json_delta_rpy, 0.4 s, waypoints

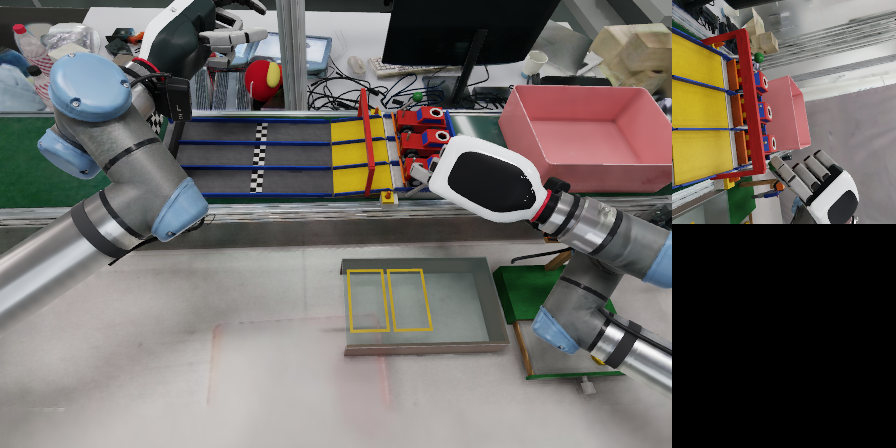R 612 -271 287, 52 17 -83, 35 85 39, 44, tips -20 108 197, -18 167 197, -17 126 121, -38 126 106, -58 118 91. L 811 42 466, 5 -99 15, 100 5 0, 53, tips 6 102 197, 2 169 198, 8 123 121, 30 123 107, 51 116 93. Camera 183 -26 823, 52 -8 -85, -7 -100 5

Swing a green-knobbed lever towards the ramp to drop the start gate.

{"right": {"position": {"x": 2.9, "y": 42.7, "z": 14.9}, "rotation": {"roll": -11.2, "pitch": 7.4, "yaw": 0.6}, "grip": 0.43, "middle": {"middle_x": 0.1, "middle_y": 0.0, "middle_z": -0.1}, "ring": {"ring_x": 0.0, "ring_y": 0.0, "ring_z": -0.1}}, "left": {"rotation": {"roll": 0.1, "pitch": 0.0, "yaw": 0.0}, "grip": 0.61, "thumb": {"thumb_x": 0.0, "thumb_y": 0.1, "thumb_z": 0.0}, "index": {"index_x": 0.2, "index_y": -0.8, "index_z": -0.2}, "ring": {"ring_x": 0.0, "ring_y": 0.0, "ring_z": -0.1}}}
